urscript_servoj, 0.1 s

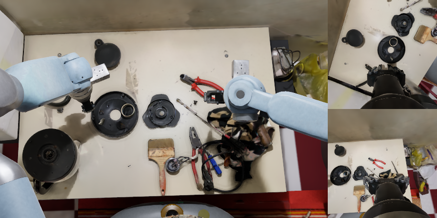R joints 14 40 -69 108 138 -18 66, 460 -182 171, 26 -2 -96, -6 -100 0, 103. L joints -40 -66 123 -78 -82 32 19, 475 250 74, -2 5 -100, -92 -40 0, 25. Camera 107 19 1343, 27 -1 -96, -4 -100 0
servoj([0.2530, 0.7043, -1.2038, 1.8774, 2.4018, -0.3196, 1.1490]) # right
rq_move(3) # right
servoj([-0.6938, -1.1492, 2.1473, -1.3679, -1.4369, 0.5568, 0.3283]) # left
rq_move(194) # left

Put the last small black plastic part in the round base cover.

rq_move(0) # right
servoj([-0.6861, -1.0746, 2.1231, -1.3655, -1.5302, 0.5759, 0.2783]) # left
rq_move(188) # left
